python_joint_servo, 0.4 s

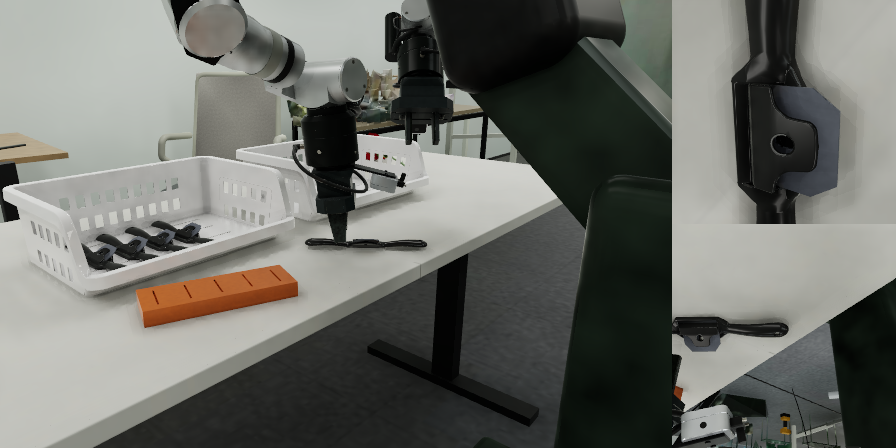R joints -75 -78 98 -115 -113 42 -8, 166 -173 173, -38 44 -81, -76 -65 0, 37. L joints -60 28 -84 -92 47 67 143, 194 21 35, -8 -8 -99, -65 76 -1, 52. Camera -387 640 307, 66 -69 -30, -73 -69 0
right.servo_j([-1.313, -1.364, 1.706, -2.000, -1.970, 0.732, -0.143])
right.gripper.move(0.037)
left.servo_j([-1.055, 0.482, -1.463, -1.606, 0.813, 1.169, 2.501])
left.gripper.move(0.052)

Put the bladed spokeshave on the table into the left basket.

right.gripper.move(0.038)
left.servo_j([-1.089, 0.477, -1.509, -1.580, 0.830, 1.133, 2.485])
